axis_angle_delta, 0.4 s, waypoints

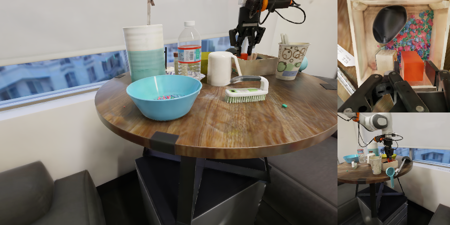R 610 -156 71, -1 0 -100, 42 91 0, 40. Camera 197 490 193, 74 -48 -47, -57 -82 -6

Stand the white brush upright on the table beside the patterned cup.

position: -2.6 3.7 4.7; rotation: -0.01 -0.02 1.00 13.8; gripper: 3.9
